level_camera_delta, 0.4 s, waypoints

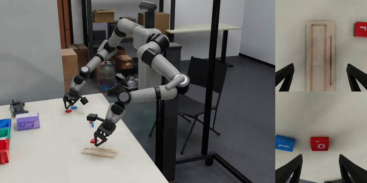R -443 786 1881, -35 93 13, -35 0 -94, 57. L -184 759 1374, -44 89 12, 27 1 96, 82. Base. Camera 830, 0 34 94, 100 0 0

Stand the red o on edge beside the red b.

R499503500500500500501 L502505504499503498478
